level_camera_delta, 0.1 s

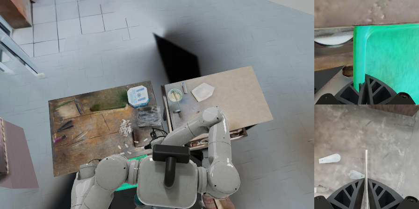R 5 1312 250, -12 94 32, 93 -1 37, 4. L -237 1343 67, 37 92 7, 91 -38 17, 2. Camera 1327, 1 93 36, 100 -1 0

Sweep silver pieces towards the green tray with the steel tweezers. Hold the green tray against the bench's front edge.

R486500497499498500496 L500500500500500500498
